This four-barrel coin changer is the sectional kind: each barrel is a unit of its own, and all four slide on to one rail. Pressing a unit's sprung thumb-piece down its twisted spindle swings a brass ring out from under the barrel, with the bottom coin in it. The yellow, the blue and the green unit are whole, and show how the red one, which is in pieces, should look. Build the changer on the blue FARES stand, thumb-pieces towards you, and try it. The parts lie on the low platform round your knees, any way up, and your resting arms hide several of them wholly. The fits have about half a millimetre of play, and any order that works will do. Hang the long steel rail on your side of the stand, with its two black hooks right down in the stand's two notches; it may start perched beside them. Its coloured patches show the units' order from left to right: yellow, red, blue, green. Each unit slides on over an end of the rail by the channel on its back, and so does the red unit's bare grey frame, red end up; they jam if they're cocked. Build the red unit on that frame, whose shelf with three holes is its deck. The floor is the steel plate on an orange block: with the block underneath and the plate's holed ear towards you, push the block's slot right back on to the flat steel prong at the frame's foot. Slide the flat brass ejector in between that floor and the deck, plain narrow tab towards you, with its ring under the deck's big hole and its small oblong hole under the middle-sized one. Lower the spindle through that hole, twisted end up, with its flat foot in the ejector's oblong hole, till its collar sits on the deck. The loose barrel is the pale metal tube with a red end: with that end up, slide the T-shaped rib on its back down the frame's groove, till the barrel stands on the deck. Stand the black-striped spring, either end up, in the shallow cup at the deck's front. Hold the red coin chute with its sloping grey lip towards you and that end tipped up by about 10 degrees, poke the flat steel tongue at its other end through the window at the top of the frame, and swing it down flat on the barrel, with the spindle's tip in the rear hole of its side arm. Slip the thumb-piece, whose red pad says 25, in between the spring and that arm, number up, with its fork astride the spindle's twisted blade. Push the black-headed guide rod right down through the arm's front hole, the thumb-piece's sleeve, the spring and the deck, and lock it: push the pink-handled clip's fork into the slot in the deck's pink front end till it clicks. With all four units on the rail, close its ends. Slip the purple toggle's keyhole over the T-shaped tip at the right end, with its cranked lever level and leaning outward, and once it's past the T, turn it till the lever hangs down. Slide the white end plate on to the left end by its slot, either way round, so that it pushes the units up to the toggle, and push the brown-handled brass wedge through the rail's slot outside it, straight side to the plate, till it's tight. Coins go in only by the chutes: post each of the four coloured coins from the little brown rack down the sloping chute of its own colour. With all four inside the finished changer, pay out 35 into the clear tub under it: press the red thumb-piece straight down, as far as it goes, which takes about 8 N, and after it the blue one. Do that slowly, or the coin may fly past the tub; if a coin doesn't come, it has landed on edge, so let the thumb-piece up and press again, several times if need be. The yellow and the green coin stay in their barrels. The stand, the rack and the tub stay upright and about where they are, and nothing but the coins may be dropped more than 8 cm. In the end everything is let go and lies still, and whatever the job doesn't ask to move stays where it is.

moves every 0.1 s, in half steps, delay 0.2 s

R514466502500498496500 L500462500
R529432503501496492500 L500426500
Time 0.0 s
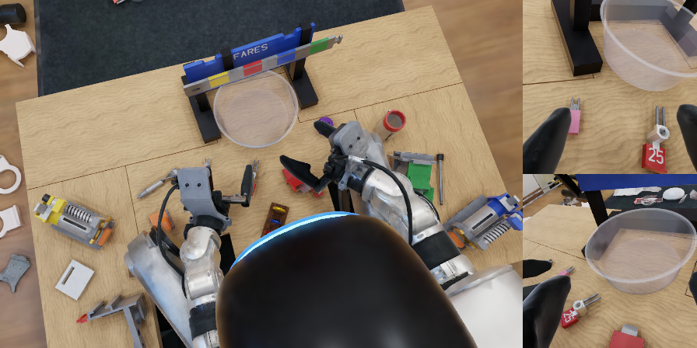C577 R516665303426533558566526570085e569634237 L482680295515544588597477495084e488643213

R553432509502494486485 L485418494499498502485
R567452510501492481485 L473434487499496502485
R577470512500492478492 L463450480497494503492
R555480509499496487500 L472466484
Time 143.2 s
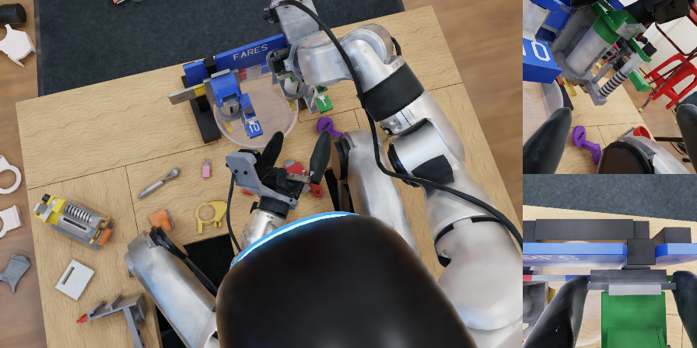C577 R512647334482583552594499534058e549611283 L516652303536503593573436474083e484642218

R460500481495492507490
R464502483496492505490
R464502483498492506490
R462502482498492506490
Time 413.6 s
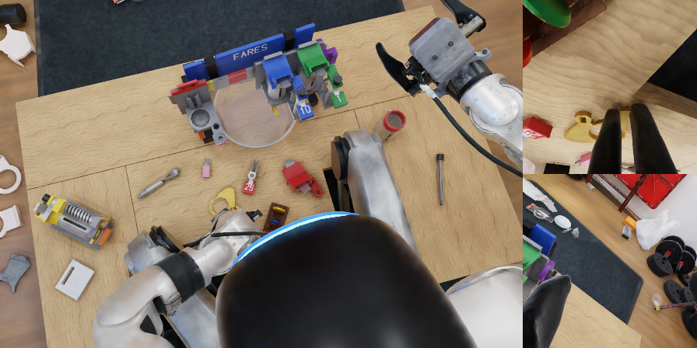C577 R549618331457527586567447551085e594598255 L482692270482596519424498435008e459627235

hold
R493514491495504513500 L501472498
R486530481487508527500 L500442500498502499493
R486528481488506523500 L503444503
R485530479486506524500 L502446531505514498493
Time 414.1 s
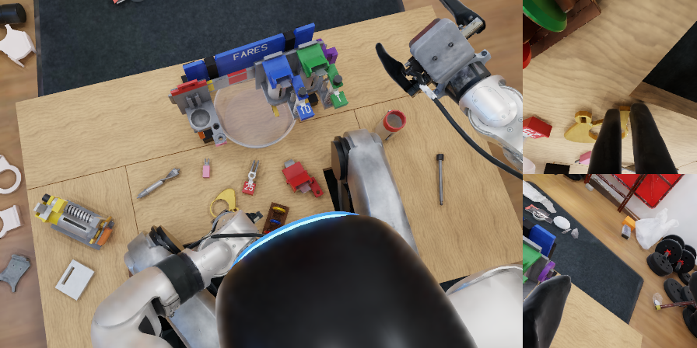C577 R548620330457526586572453550085e594600255 L482688269481597517423497436008e458626235

R482532475484506528500 L497448550506524500493
R483528478486504524500 L492458546506520500493
R479526476485506526500 L494462547504524500493
R476530473482508529500 L489458558506528500493
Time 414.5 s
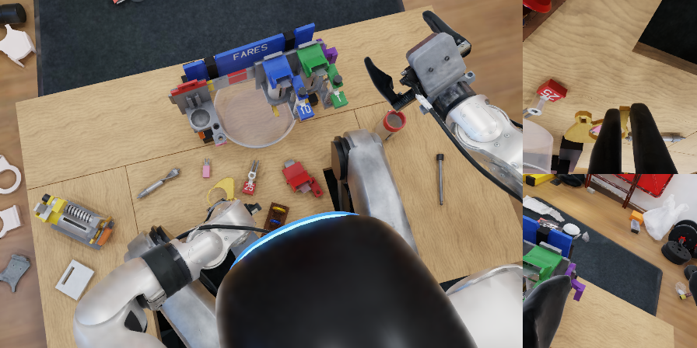C577 R546625326457527586581470550085e593606252 L482679276484596522416498446008e455620238

R472538467477510536500 L486444570507534499493
R473540465475512535500 L489440565505536498493
R472540463473512534500 L492460540502524496493
R470540462471510534500 L496480520501510498493
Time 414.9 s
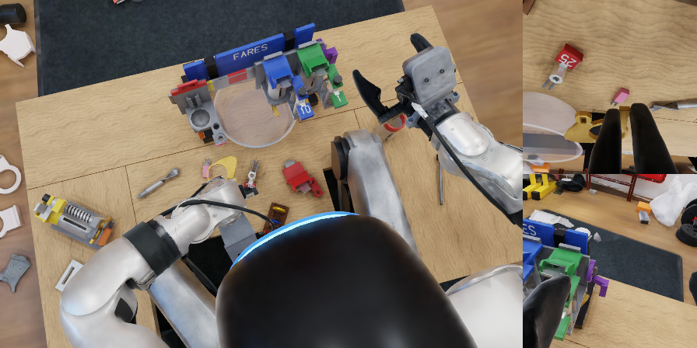C577 R543631323458529586588491546085e592611250 L480672285488595528407499463008e454615242

R468538461471508534500 L498492510
R467538460470508535500 L497488512
R464536457469508535500 L497488512
R464534457469508535500 L497488514
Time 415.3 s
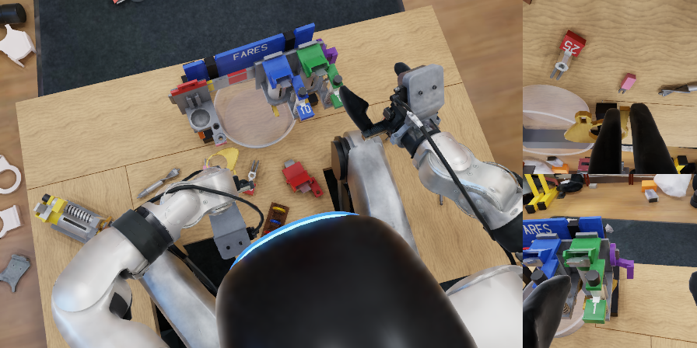C577 R539637317459534584591516538085e589617246 L480671286490596527405499468008e454612243

R461532458469506535500 L498488514
R458530459469504535500 L497488514
R456526460470504535500 L497488514505496498493
R452524459470502537500 L497488514505496498493
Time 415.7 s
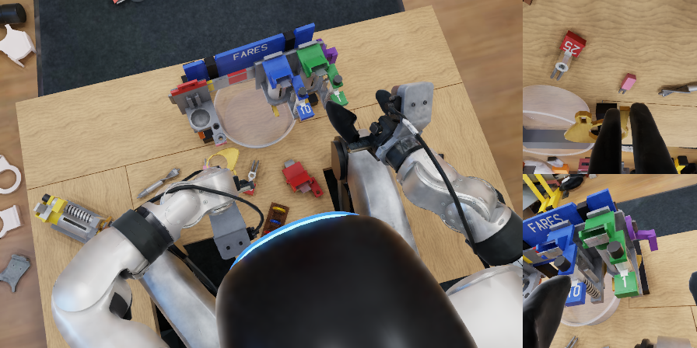C577 R533644311456541580587543526085e585623242 L480671286490596527405499468008e454612243

R450520458470502537500 L497488514504496500493
R448518457470502537500 L498488514
R446516456470502537500 L499488513
R444514458470502537500 L498490514
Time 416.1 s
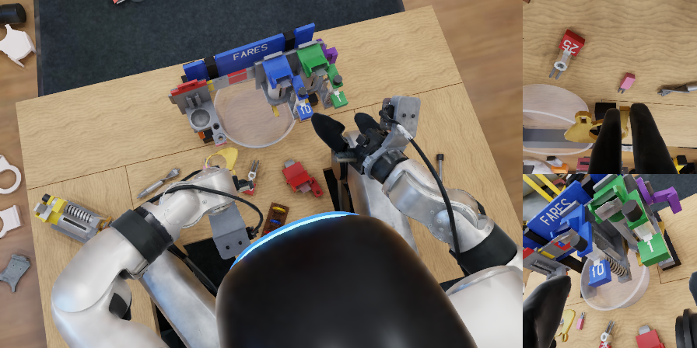C577 R526647305450544574576564513085e581627239 L480670286490596527405499468008e454612243

R448510459470500535500 L498488514
R451506462475498531500 L498488514
R458504466479498526500 L499488513
R469502475487498516500 L498488514
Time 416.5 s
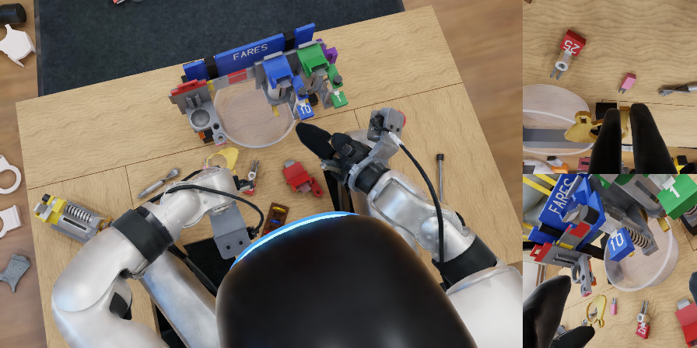C577 R520649301444545569564577502085e577629236 L480670286490596527405499468008e454612244

R472500478488498514500 L498488514
R473500476488496514500 L499488513
R469498475487496516500 L497490512
R470498477489496515500 L498488514
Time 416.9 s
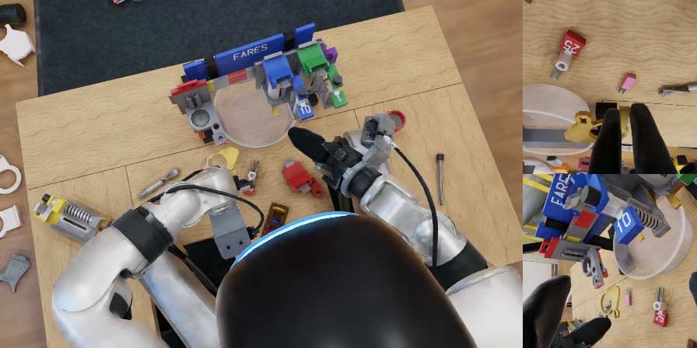C577 R517649298441545567558582495085e575631235 L480670286490596527405499468008e454612244

R470498477489498515500 L498488514
R470498477488498514500 L497490512
R474496479490496513500 L497488514
R480496481494496508500 L497488514
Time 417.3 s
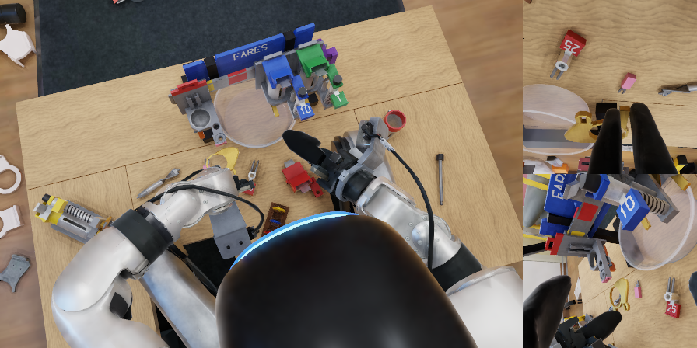C577 R514650297439545565552585490085e574631234 L480670286490596527405499468008e454612244

R483496484498496506500 L497490512
R485496485498496506500 L497488514
R485496485498494506500 L497488514
R485496485498494506500 L497490512
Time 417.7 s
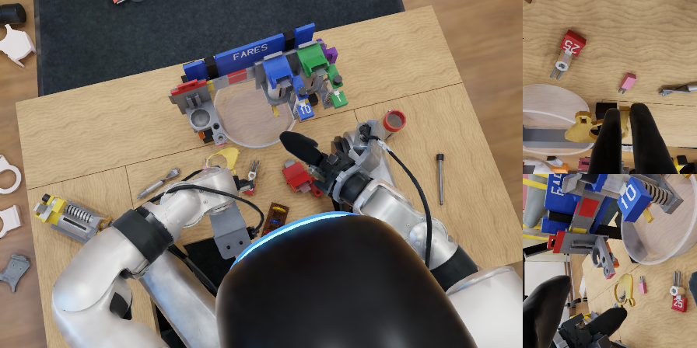C577 R513650296438545564550586489085e573632234 L480670286490596527405499468008e454612244

R486496486498496504500 L497488514
R486496486498496504500 L497488514
R486496486498496504500 L497488514
R486496486498496504500 L497488514
R486496486498496506500 L497488514
R485496485498496506500 L498492510
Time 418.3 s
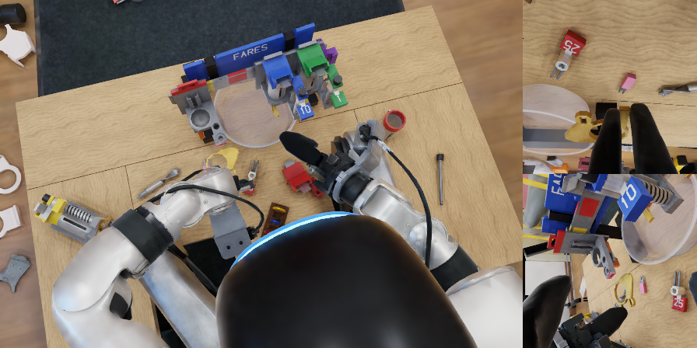C577 R513650296438545564550586489085e573632234 L480670287490596528405500467008e454612244

R485496485498496506500 L500494506
R486496488498496504500 L498498504
R486496486498496504500 L498498504
R486496486498494504500 L498498504
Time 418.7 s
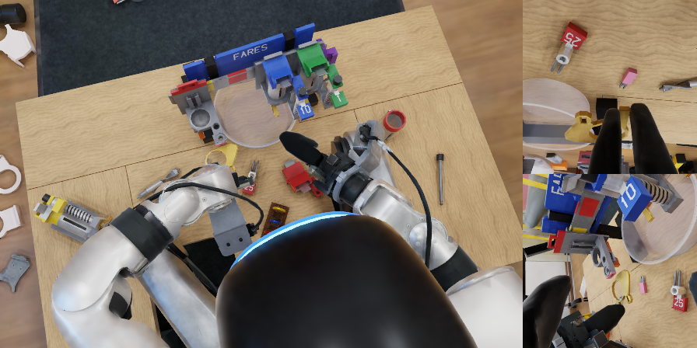C577 R513650296438545564550586489085e573632234 L480669287490595528406500467008e454611244

R486496486498494504500
R484496487498496504500
R486496488498496504500
R486496488498496504500
R486496486498496506500
R486496486498496504500
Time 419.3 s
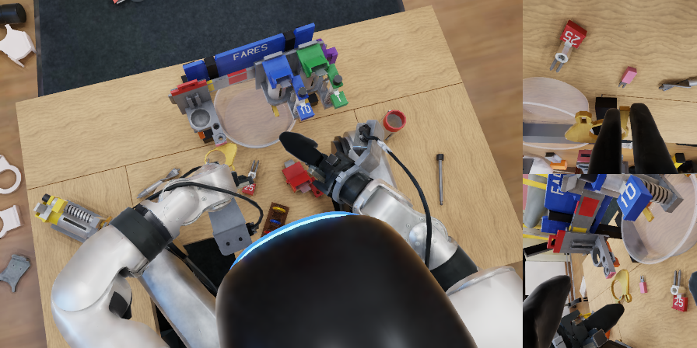C577 R513650296438545564550586489085e573632234 L479669288490595529406500467008e454611244

R486496488498496504500
R486494488498496504500
R484494487498494506500
R485494485498494506500
R486494488498496504500 L499494508498500499493
R486494488498496504500 L497488514
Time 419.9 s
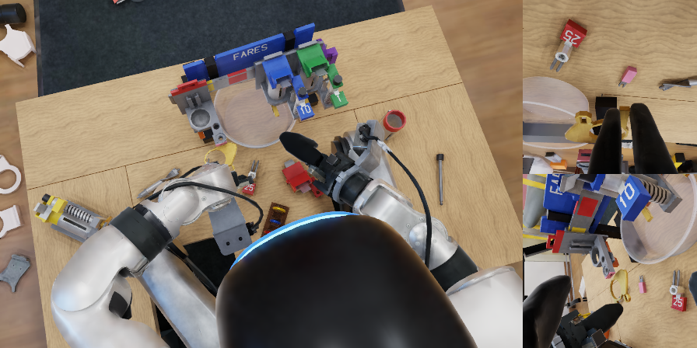C577 R513650296438545564550586488085e573632234 L479669288490595529406500466008e454611244

R486494488498496504500 L496490516496500498493
R486494488500496506500 L497496512
R486494488500496506500 L497498512
R486494488500496504500 L499498508
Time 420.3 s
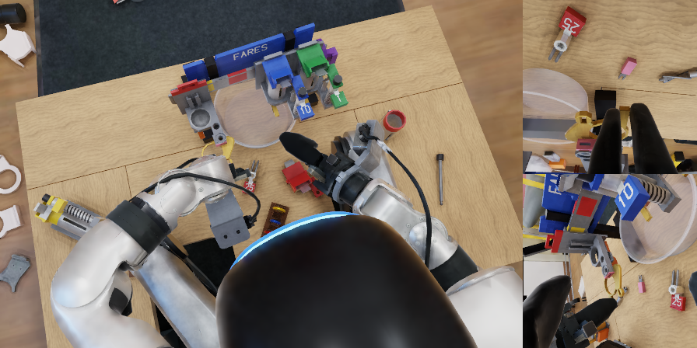C577 R513650296438545564550586488085e573632234 L478667291490595528406500466008e455610246

R486496488498496504500 L500500504
R486496486498496504500
R486496486498496506500
R486496488498496504500
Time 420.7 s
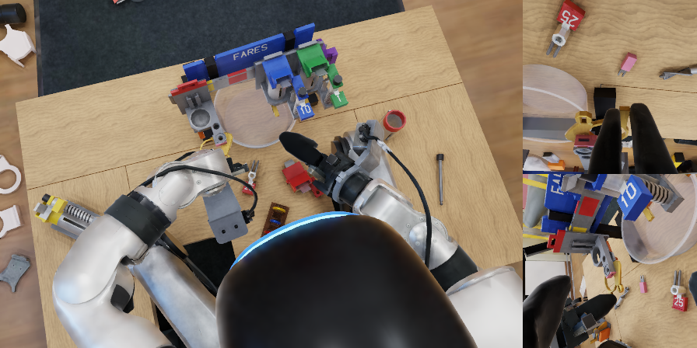C577 R513650296438545564550586489085e573632234 L478667292490596527406500466008e455609246

R486494488498496506500
R486494488498496504500
R486496486498496504500
R486494488498496504500
R486494488498496506500
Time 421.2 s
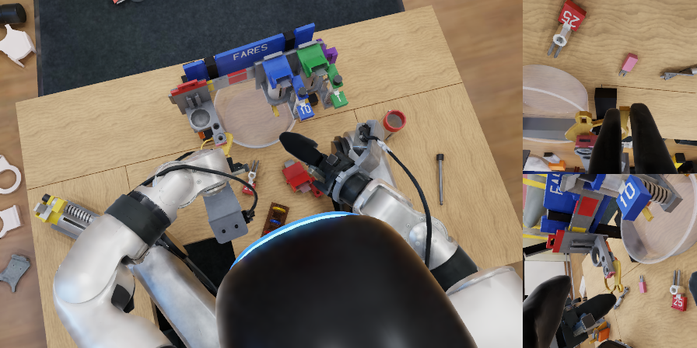C577 R513650296438545564550586488085e573632234 L478667292490596527406500466008e455609246

R486494488498496506500
R486494488500496504500
R486494488500496504500
R486494488500496504500
R486494486498494506500
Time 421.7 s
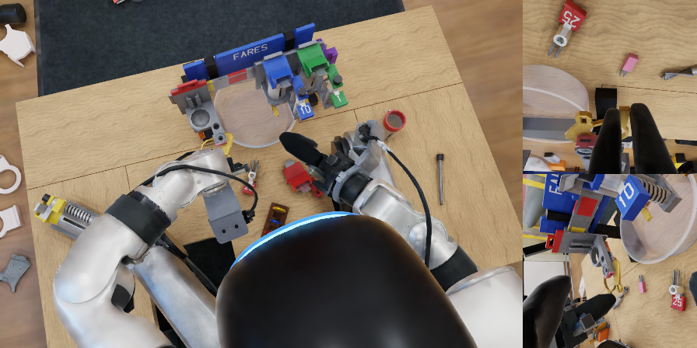C577 R513650296438545564550586488085e573632234 L478667292490596527406500466008e455609246

R486494486498496506500
R486496486498496504500
R486494488498496504500
R486494488498496504500
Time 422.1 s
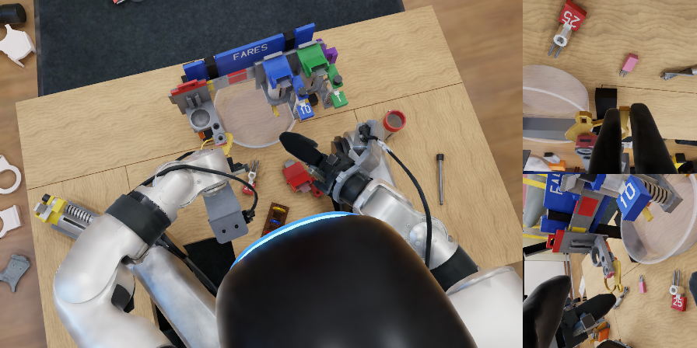C577 R513650296438545564550586488085e573632234 L478667292490596527406500466008e455609246

R486494488498496506500
R486494488500496506500
R486494488500496504500
R486494488500496504500
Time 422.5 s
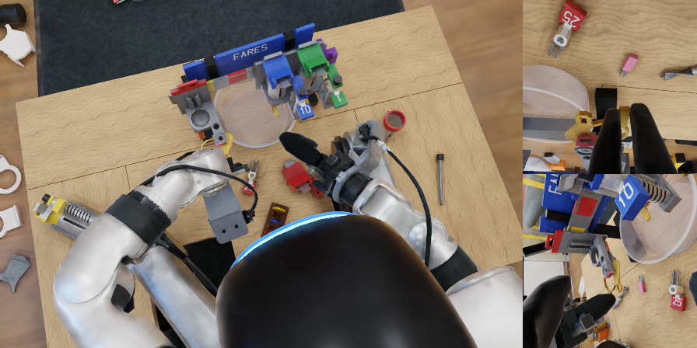C577 R513650296438545564550586488085e573632234 L478667292490596527406500466008e455609246

R486496486498496504500
R486496486498496506500
R486496486498496506500
R486494488498496506500 L498498504
R486496488498496504500 L497494507499502502493
R486496488498496504500 L496496509
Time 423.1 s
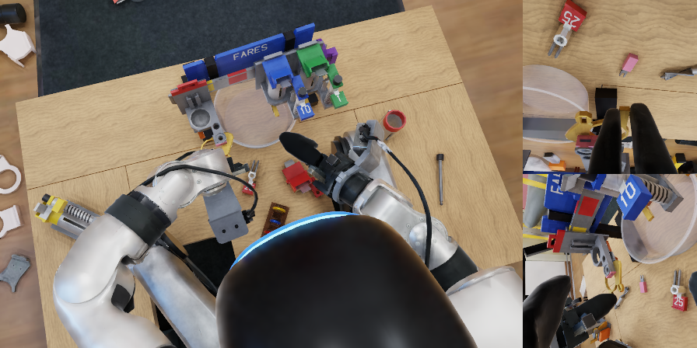C577 R513650296438545564550586488085e573632234 L478667292490596527406500466008e455609247

R486494488498496504500 L496498509
R486494488498496504500 L496500509
R486494488498496504500 L496500509
R486494488500494506500 L495500507
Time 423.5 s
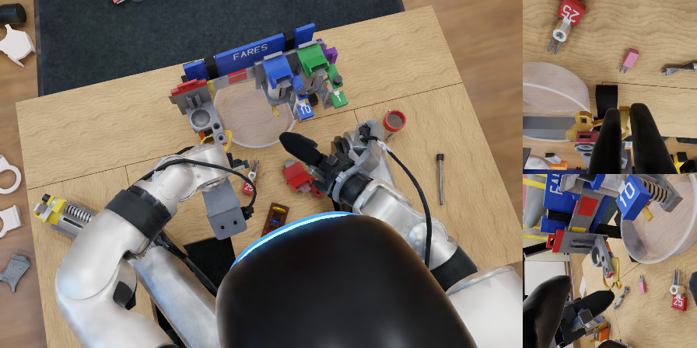C577 R513650296438546564551585488085e573632234 L478667294490596527406499467008e456609248

R486494488500494506500 L497500503
R486494488500496504500
R486496486
R486496486
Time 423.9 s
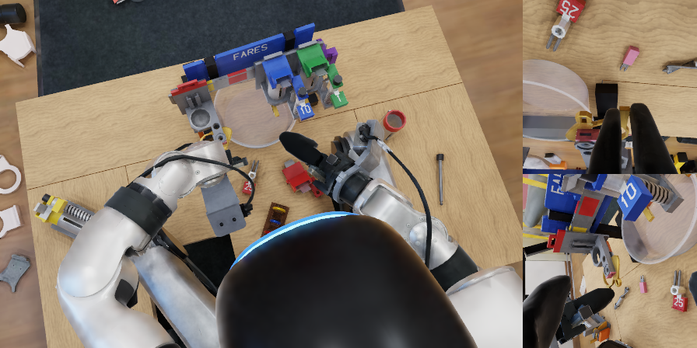C577 R513650296438545564550586489085e573632234 L477667294490596527406499467008e456609248

R486494486498496504500
R486494488498496504500
R486494488498496506500
R486492488498494506500
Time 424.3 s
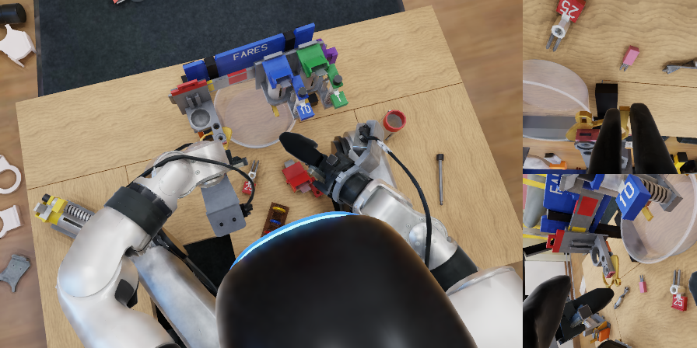C577 R513650296438545564550586488085e573632234 L477667294490596527406499467008e456608248

R486492488498494506500
R486494488500496504500
R486494488
R486494488
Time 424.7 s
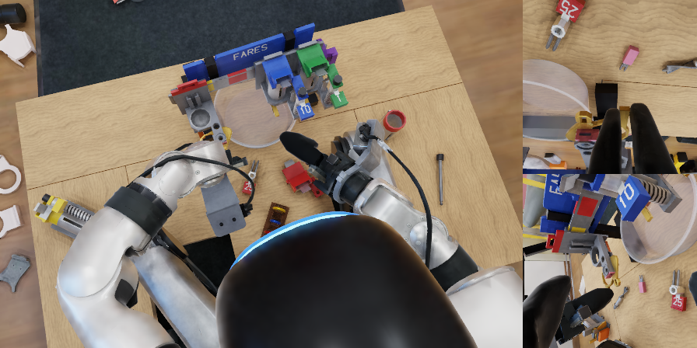C577 R513650296438545564550586488085e573632234 L477667294490596527406499467008e456608248

R486494486498496504500
R485494485498496504500
R485494485498494504500
R484494487500494504500
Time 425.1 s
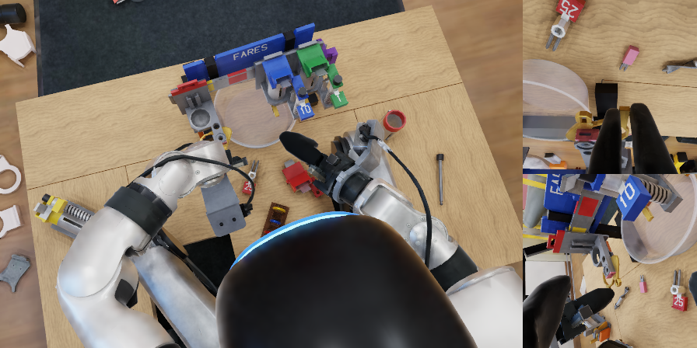C577 R513650296438545564550586488085e573632234 L477667294490596527406499467008e456608248

R486494488500496504500
R484494487500496506500
R486494486498496504500
R486496486498496504500
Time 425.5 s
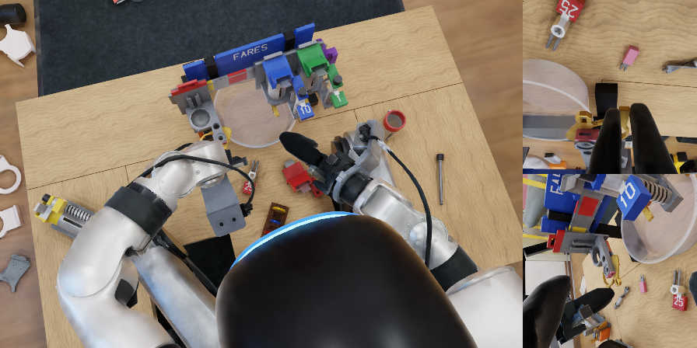C577 R513650296438545564550586488085e573632234 L477667294490596527406499467008e456608248

R486496486498496504500
R486494488498494504500
R486494486498494504500
R486494486498496504500
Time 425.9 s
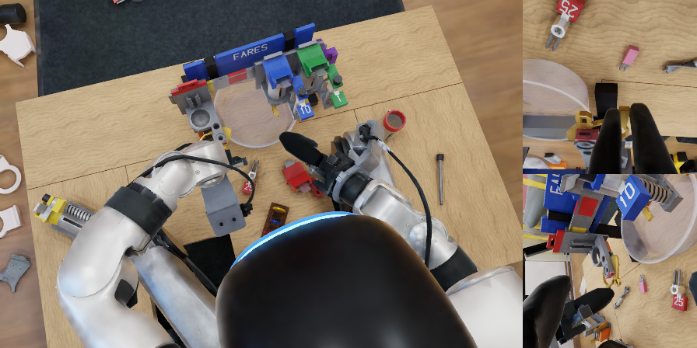C577 R513650296438545564550586488085e573632234 L477667294490596527406499467008e456608248

R486494488500496504500
R486494488500496504500
R486494488498496506500 L498500504
R486494486498496506500 L496500509
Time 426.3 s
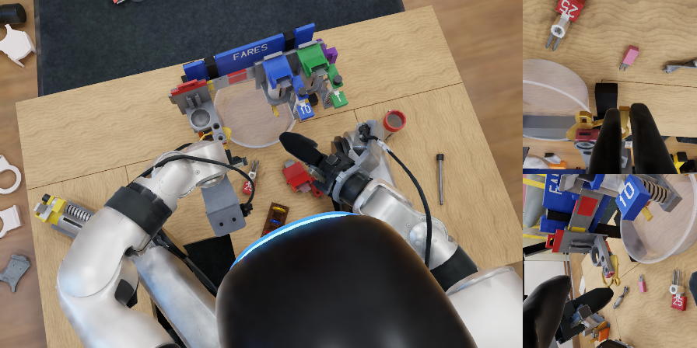C577 R513650296438545564550586488085e573632234 L477667294490596527406499467008e457608248

R486496486498496506500 L495500511
R486494488 L495502511
R486494488500496504500 L495502511
R486494488 L495502513
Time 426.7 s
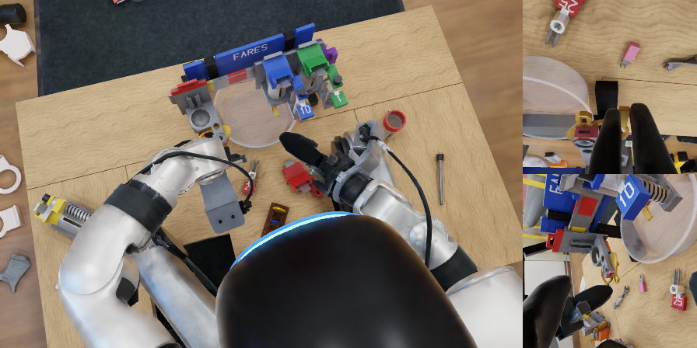C577 R513650296438545564550586488085e573632234 L477666296490596527406500467008e457608249

R486494488498496504500 L493502512
R486494488498496504500 L492502514
R486494488498496504500 L492502514
R486494488500496506500 L491502516
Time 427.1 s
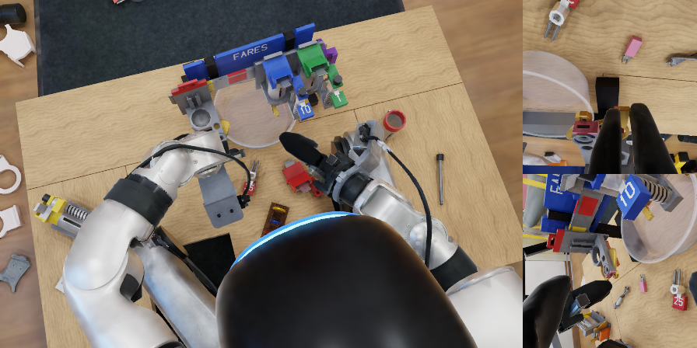C577 R513650296438546564550586488085e573632234 L476667298490596527406500467008e459607251

R484494487500496506500 L493502512
R484494487500496506500 L493500512
R486496486498496504500 L491500511
R488496487 L494502510
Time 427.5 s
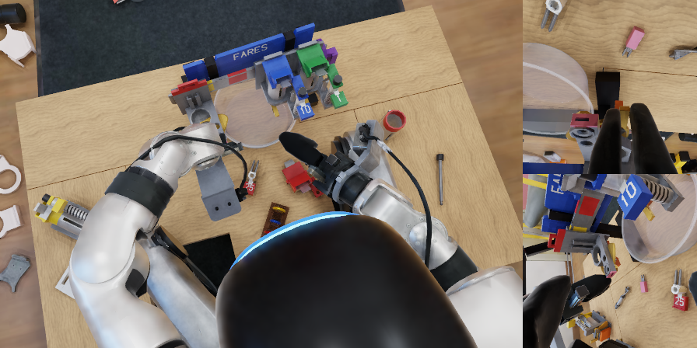C577 R513650296437545564550586488085e573632234 L476666301491596527405500467008e460607252

R486496486498496504500 L491502511
R486496488498496504500 L492500514
R486496488498496504500 L491502511
R486496486498496504500 L493502506
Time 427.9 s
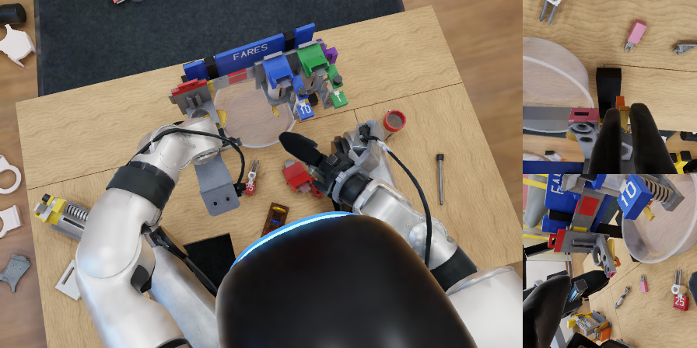C577 R513650296437545564550586488085e573632234 L475666303491596527405500468008e462606253

R486496486498496504500 L493502501
R486494488498496504500
R486494488498496504500
R486494488498494504500
